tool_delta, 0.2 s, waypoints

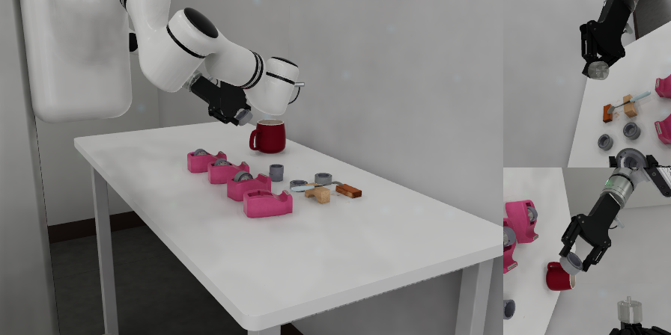R 49 195 1248, 2 18 98, 1 -98 18, 3. L -29 275 1341, 79 48 -37, -61 60 -52, 41. Camera 440, 0 29 96, 100 0 0

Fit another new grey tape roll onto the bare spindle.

R500500500500501501497 L560508502517527551459
